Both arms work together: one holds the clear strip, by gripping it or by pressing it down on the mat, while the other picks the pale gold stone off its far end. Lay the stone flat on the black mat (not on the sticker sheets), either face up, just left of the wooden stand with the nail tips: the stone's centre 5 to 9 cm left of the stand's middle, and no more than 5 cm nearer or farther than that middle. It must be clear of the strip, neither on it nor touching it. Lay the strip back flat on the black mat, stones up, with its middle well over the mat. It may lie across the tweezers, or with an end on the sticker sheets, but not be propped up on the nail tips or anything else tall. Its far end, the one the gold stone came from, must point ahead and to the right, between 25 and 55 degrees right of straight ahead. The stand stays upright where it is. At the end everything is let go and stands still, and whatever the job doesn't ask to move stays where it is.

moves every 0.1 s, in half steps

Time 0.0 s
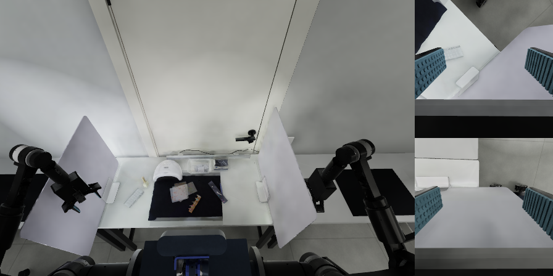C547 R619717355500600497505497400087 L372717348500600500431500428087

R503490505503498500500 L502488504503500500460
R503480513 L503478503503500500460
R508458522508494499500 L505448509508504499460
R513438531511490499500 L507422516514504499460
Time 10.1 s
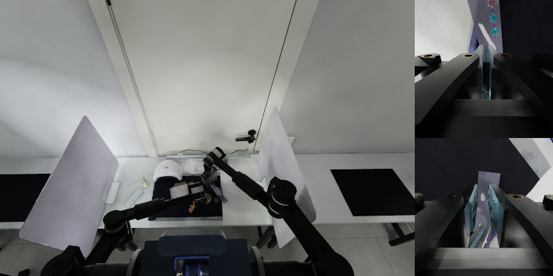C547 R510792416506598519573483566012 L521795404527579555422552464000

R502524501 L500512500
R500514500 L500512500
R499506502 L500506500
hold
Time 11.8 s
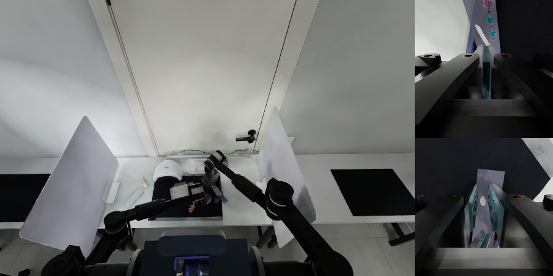C547 R511798416506598520574482565012 L521796405527578556422552465000

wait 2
R500502500500500500495
R500502500500500500495
R499500502500500500495
R498500499500500500495
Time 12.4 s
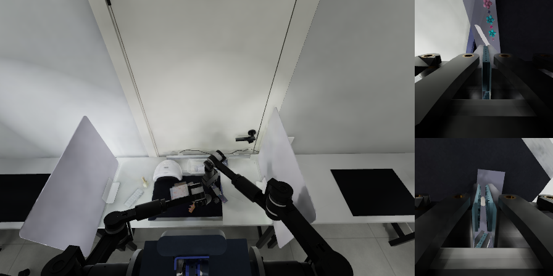C547 R511798416506598520573482566005 L521796405527578556422552465000

R498500499502500501495
R498500499500500500495
R500500500500500500495
R500500500500500500509
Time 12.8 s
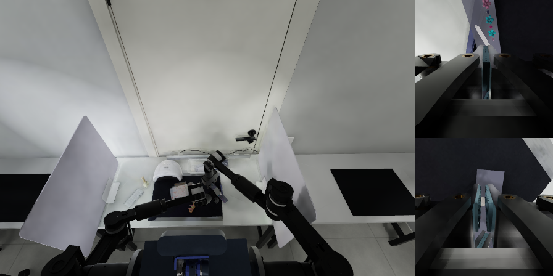C547 R511798416506598520573482566005 L521796405527578556422552465000

hold
hold
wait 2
R498498499
R498494499
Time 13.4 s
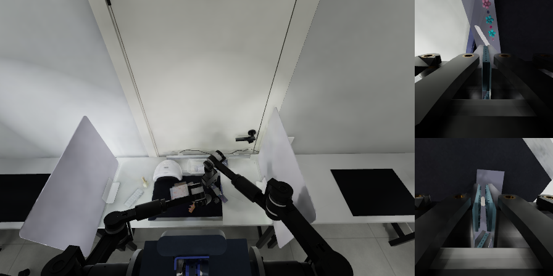C547 R511798416506598520573482566005 L521796405527578556422552465000

R497490500
R497488500
R498486499499500502500
R498484499
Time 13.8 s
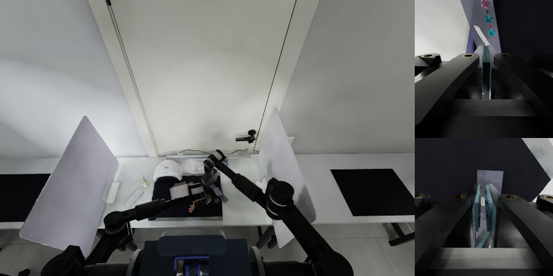C547 R510796415505598519573483566005 L521796405527578556422552465000

R500474500495500506500
R502468501490498510500
R503474503492500507500
R500482503496500505500
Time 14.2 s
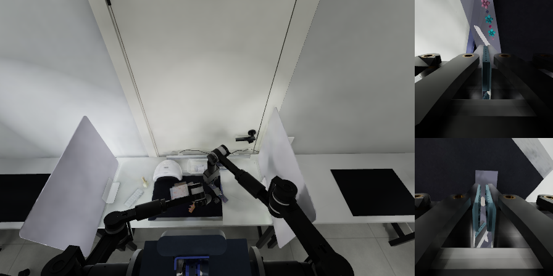C547 R511791416501599514574490567005 L521796405527578556422552465000

R500492500
hold
hold
hold
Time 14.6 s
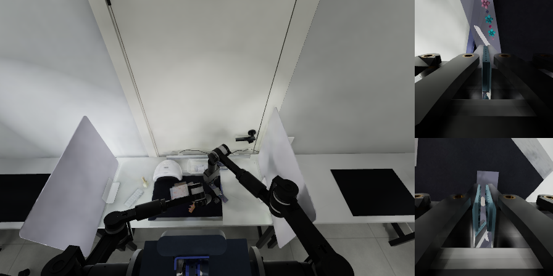C547 R510790415499599513573492568005 L521796405527578556422552465000

hold
L500490500
L501478498
L492458491497504503500
L480444484496508505500
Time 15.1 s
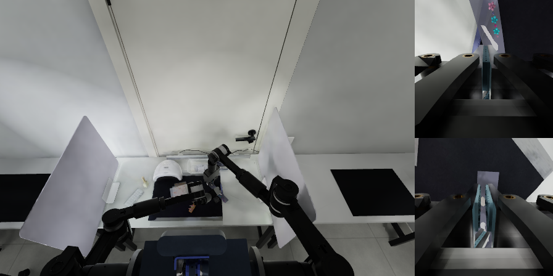C547 R510790415499599513573492568005 L521790403528580554421551466000

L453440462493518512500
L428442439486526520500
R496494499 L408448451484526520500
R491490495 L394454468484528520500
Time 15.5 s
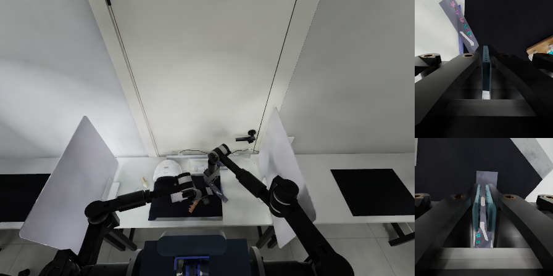C547 R510789416499599513573492567005 L505778391525588540409536479000

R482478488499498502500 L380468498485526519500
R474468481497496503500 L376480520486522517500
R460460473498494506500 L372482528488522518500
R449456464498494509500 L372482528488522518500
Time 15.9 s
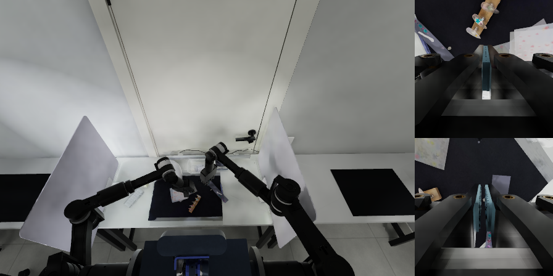C547 R503782410496599511571495570004 L478774394518595526402520497000

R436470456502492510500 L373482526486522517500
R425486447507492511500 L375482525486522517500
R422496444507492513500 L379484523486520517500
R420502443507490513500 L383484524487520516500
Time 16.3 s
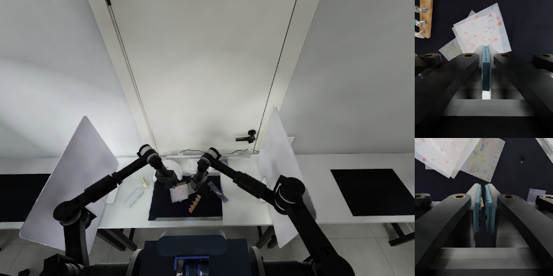C547 R486778399486598515568498574004 L451770400508599514401506514000

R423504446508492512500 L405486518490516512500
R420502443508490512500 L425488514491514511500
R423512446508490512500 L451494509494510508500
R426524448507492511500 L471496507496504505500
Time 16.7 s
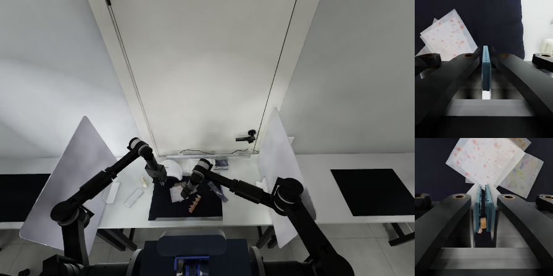C547 R470781388476595520564499577004 L436768403502600508402500522000

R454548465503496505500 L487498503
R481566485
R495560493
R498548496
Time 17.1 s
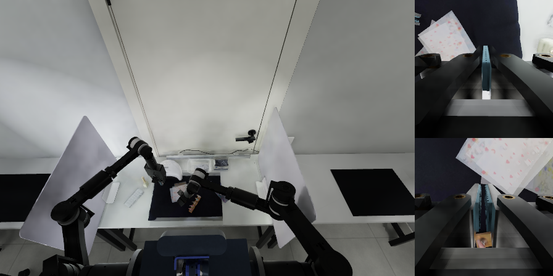C547 R466791385475594521563500578004 L435768403502600507403500523000

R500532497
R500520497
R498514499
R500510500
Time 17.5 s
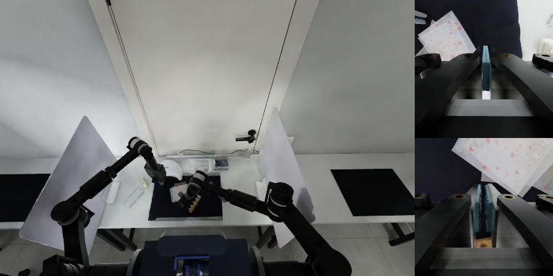C547 R466797385475594521563500578004 L435768403502600507403500523000

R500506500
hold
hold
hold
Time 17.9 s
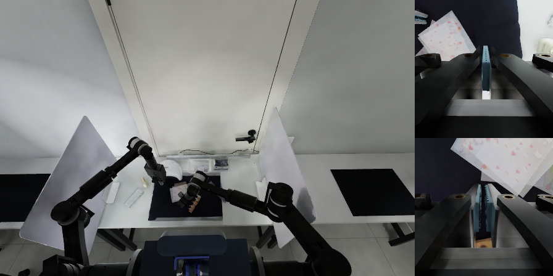C547 R466797385475594521563500578004 L435768403502600507403500523000

R500492500500498500540
R500484500500498500540
R500466500500500500532
R500448500500500500512
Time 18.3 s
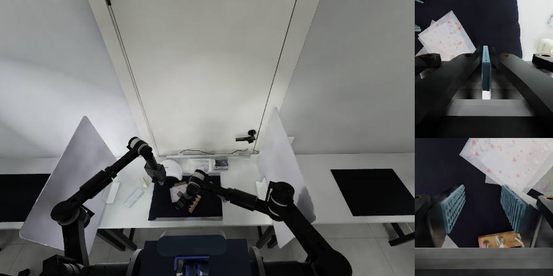C547 R465792384474594520562500579044 L435768403502600507403500523000

R516430513498502499500
R530420524500506497500
R556450542498510493500
R580482557495512491500
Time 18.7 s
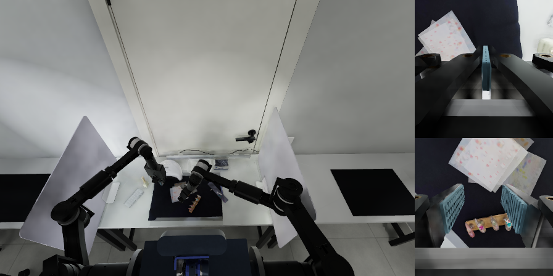C547 R474780390479596520566499575045 L435768403502600507403500523000

R589496565495516491500
R588498563495516491500
R587500560492514491500
R587500560492514491500
